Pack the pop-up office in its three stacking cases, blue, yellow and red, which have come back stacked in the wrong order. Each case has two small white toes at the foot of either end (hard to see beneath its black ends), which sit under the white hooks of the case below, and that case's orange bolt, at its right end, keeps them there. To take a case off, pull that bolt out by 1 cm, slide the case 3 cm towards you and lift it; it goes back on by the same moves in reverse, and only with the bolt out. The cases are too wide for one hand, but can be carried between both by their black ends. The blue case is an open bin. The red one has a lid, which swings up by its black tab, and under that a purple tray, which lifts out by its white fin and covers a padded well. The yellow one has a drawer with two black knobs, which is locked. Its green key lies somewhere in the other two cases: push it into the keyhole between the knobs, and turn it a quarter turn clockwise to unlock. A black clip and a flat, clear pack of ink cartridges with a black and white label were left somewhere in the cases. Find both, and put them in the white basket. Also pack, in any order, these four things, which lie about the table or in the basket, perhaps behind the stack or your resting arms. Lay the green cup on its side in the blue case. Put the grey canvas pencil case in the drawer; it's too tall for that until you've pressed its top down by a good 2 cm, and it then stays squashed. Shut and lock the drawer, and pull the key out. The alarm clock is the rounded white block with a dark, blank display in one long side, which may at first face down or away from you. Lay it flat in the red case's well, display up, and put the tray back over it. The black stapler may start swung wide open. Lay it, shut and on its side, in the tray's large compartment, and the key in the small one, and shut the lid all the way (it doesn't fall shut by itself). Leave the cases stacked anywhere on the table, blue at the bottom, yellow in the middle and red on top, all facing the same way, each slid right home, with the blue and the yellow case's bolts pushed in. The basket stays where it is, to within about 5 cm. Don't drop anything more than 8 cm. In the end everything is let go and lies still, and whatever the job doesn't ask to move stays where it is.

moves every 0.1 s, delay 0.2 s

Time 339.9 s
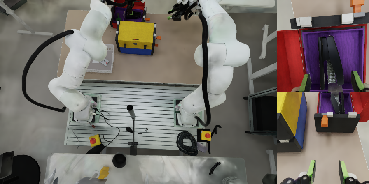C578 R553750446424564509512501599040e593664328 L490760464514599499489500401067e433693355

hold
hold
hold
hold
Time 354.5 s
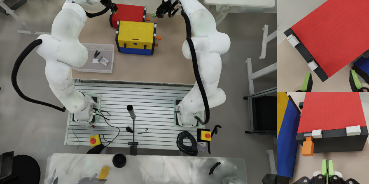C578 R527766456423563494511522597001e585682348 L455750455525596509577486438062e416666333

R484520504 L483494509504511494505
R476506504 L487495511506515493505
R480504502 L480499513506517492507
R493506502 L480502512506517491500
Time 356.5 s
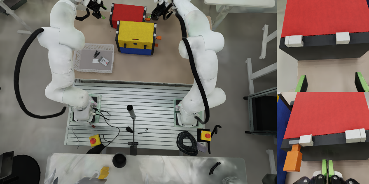C578 R519775457422562492511526596001e582688352 L439775467566574493489499401077e404684360

L507503500
L507502501
L507502501
L506502500
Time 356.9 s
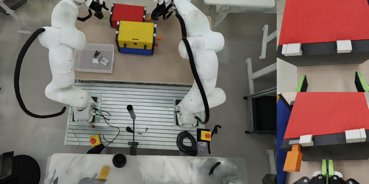C578 R519775457422562492511526596001e582688352 L442776467566574493489500401077e406684359

L503501500
hold
hold
hold
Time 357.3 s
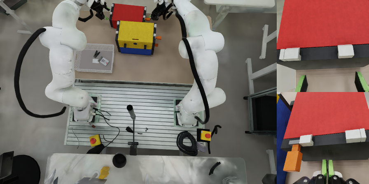C578 R519775457422562492511526596001e582688352 L444777466566574493489500401077e406685359

hold
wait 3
L501500500500501500500
L502499501
R498500500 L504499501
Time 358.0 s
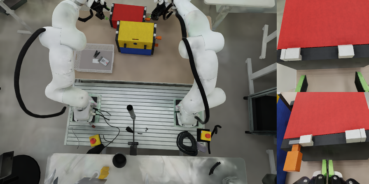C578 R519775457422562492511526596001e582688352 L444776467567574493489500401077e406684359

R496500500 L505500501
R493500500 L506501500
R493500501 L507501500
R493500501 L506501500500501500500
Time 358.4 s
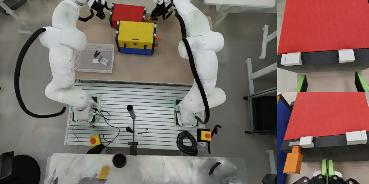C578 R518775457422562492510526596001e581688352 L445776467567574493489500401077e406684359

R494500501 L506501500
R494501501 L505501500
R493500501 L507500500
R491499501 L509499500
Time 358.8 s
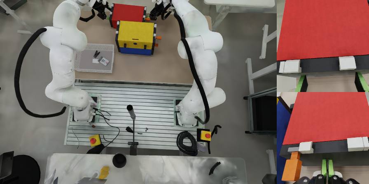C578 R516775457422562492510526596001e581688353 L448776466567574492488500401077e407685359

R489498501 L511498499
R487495501 L512495499
R486492501 L514493499
R484487500 L517487498
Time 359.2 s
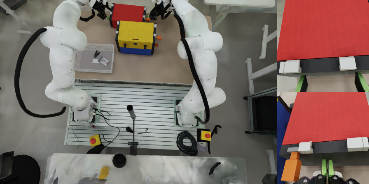C578 R515775458423563492511526596001e581688353 L447776467566575493488500401077e407684359

R482482500 L520482497
R482471499 L520474497
R482465498 L520469496499502498500
R482473497 L520477496499502497500
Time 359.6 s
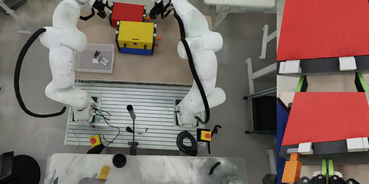C578 R515772459423564492511525596001e581688352 L447772467565576494489501401077e407683358

R482486497 L521488496499502497500
R482496498 L521498496499501497500
R482494499 L521496497499501497500
R482490499 L521493497499501497500
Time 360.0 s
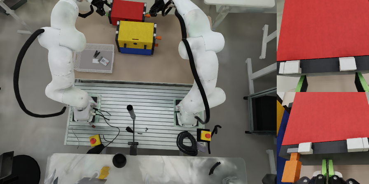C578 R515767458424564492511526596001e581686351 L447767467565576493489501401077e407681357

R482490498 L520493496499501497500
R482491498 L520493496499501497500
R482491498 L520494496499501497500
R482491498 L521494496499502497500
R482491498 L521494496499502497500
R482488498 L521491496499501497500
R482485498 L521488495499501497500
R483476496 L521480494499501497500
R483470495 L522473493499501497500
R483461493 L522465491498501497500
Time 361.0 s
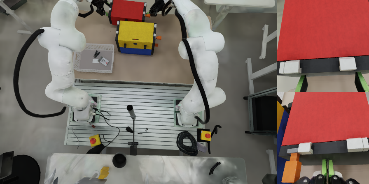C578 R515765458424564492511525596001e581685350 L447765467565576494489501401077e407680356

R484458492 L522460490498501497500
R484455491 L522457490499502497500
R484454492 L523457491499502497500
R484455492 L522458490499501497500
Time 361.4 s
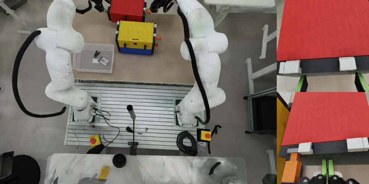C578 R516753457423564492511525596001e583681347 L447753465565576494489501401077e406677352

R484455493 L522458490498501497500
R484455492 L522457490498501497500
R484455492 L522457491499501497500
R484457490 L522459489
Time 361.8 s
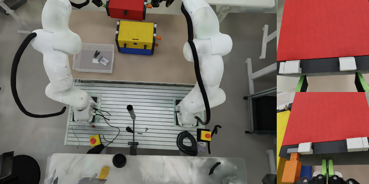C578 R516735454423564492511525596001e585675342 L448736463565576493489501401077e404672348

R485459488 L523460486
R488469478 L526469476
R491477470 L529478468
R489488476 L526489474
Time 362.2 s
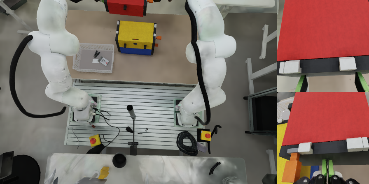C578 R517721450423564492511525596001e587671337 L449722458565576494489501401077e403669343

R488492477500500502500 L526493474
R489494473 L527495470
R490494475 L527494471499500498500
R490490473501500503500 L527492469
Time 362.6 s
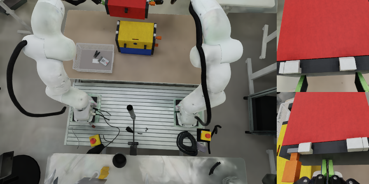C578 R520720440424564490510527596001e589665328 L452720448565576494489501401077e402663333

R490493472 L526495469
R489496475 L526496473499501497500
R490491474 L526493471500500497500
R491493472 L527494468
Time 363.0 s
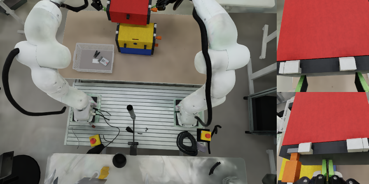C578 R523719429424564490510526596001e592660319 L455719437565576494490501401077e399658322

R490495475 L526495471
R490492474 L525493471
R490493472501500502500 L525495470
R490495475 L525494472
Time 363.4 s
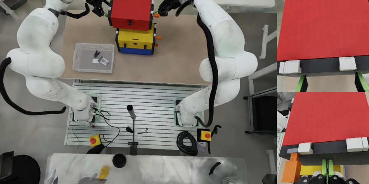C578 R525718420423564490510526596001e595656309 L457719428565576495491501400077e396655312

R491492473 L526493470
R491493474500499502500 L525494470499500498500
R491495475 L525495472
R490493478 L524492475
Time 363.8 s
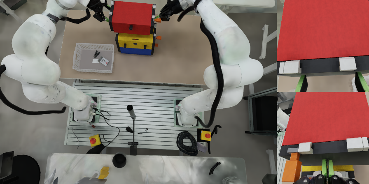C578 R528718410424564490509526596001e598654301 L460719417565576495491501400077e393654304

R488493482 L522494479499500497500
R489495480 L523495478499500497500
R488493483 L522493480e501500485
R487494487 L521493486e503500491
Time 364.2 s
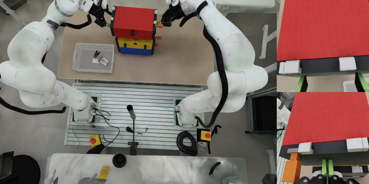C578 R530718402424564489508526596001e601654294 L462719409565576496492501400077e390654297

R486498491 L519496490
R486499493 L519499492499501497500
R486501494 L519500492499501497500
R486500494 L519500492499501497500
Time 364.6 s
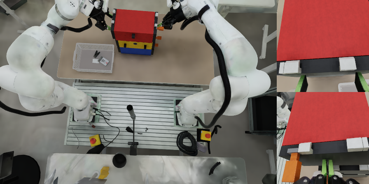C578 R530719399424564489508526596001e602654290 L462720405565576495492501400077e390654293

R486499493 L518499491
R485498494 L518498492
R485496496 L518495494
R485494498 L517493496
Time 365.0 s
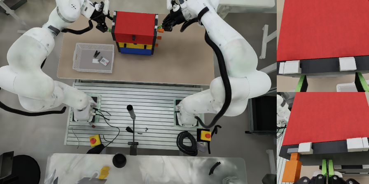C578 R531721397424564489508526596001e602654289 L463722404565576495492500400077e389654293

R484493498 L517493496
R484493498 L517493496
R484493498 L517493496
R484493498 L517493496
R484493498 L517493496
R484493498 L517493496
R485493498 L518493496
R485492497 L518493495500500497500
R485492496 L519493494
R485492496 L519493493
R485494496 L518494494
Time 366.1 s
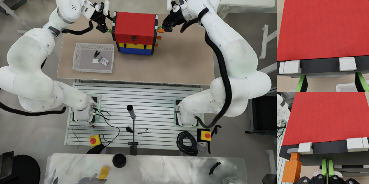C578 R531721397424564490508525596001e602654289 L463722403565576496492501400077e389654292

R485495496 L518495495499501497500
R487498496 L517497496499501497500
R488500497 L515499496
R490502497 L512502497
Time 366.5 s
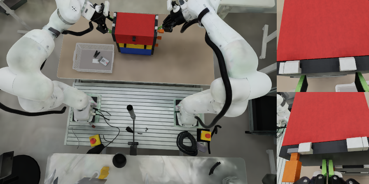C578 R531721397424564490508526596001e602654288 L463723403565576496493501400077e389654291

R493503498 L509503498
R493503499 L509502498
R493502500 L509501499
R500500500500500500500 L500500500500500500500
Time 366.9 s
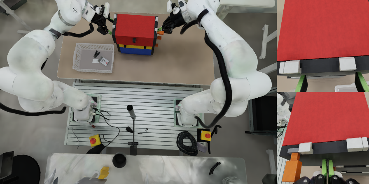C578 R531724396423563489508526596001e602654288 L463725402566575495492501400077e389654291

R500500500 L500500500
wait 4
R500503499 L500501500500499499500
R500506499500499501500 L499503501
R501508498 L499505501
R501508498 L498505501
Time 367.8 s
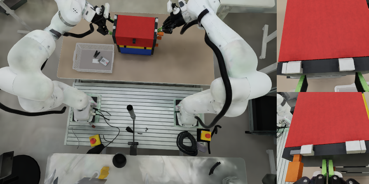C578 R531724396423563489508526596001e602654289 L463726402566575496493501400077e389654291

R501503499 L498503501
hold
R498499500 L502500501500501499500
R496499500 L504500501
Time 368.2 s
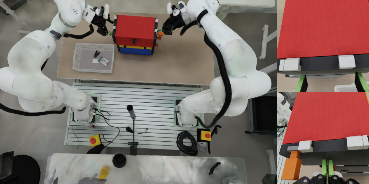C578 R532727396423562488507526596001e602654289 L463727402566575496493501400077e389654291

R494500500 L506500501
R493500500 L506500501
R492499500 L507499501
R491499500 L508498501
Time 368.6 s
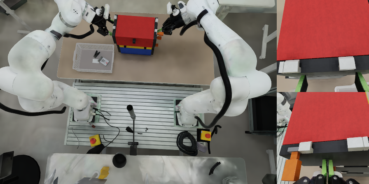C578 R531727396423562488507526596001e602654289 L463727402567574495492501400077e389654292

R492498503 L508498504
R492498507 L508498508
R492498511 L508498512
R492498512 L508498513
R492498512 L509498513
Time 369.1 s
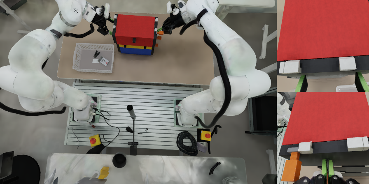C578 R531727398423563489507526596001e602654291 L463727404566575496493501400077e390654294

R493498512 L509497512
R492498512 L509497512
R492497511 L509497510
R500500500500500500500 L500500500500500500500
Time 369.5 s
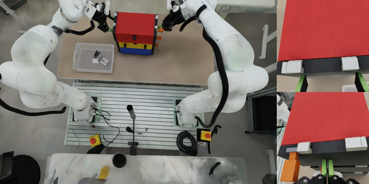C578 R532727402423563488507526596001e600654295 L463727408566575496493501400077e391654297

R500500500 L500500500
R500500489 L500500489
R500499495 L500499494
R500501496e501500496 L500501498
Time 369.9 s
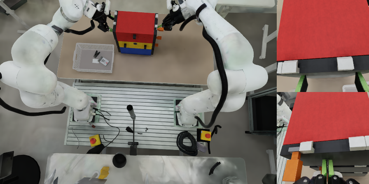C578 R532726402423563488507527596001e600654296 L463727408566575496493501400077e391654297

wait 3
L500501502
R500500500501500501500 L499501504499499499500
R501500501501501501500 L499501505499500498500
L498500505
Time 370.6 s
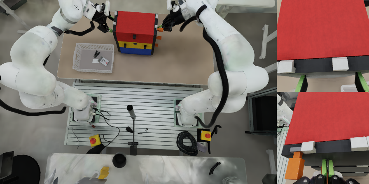C578 R531727402423563488507526596001e601654295 L463728408566575496493500400077e391654297

L498500503
L498499501
R499499501 L501500500500501500500
R497499501 L503500500
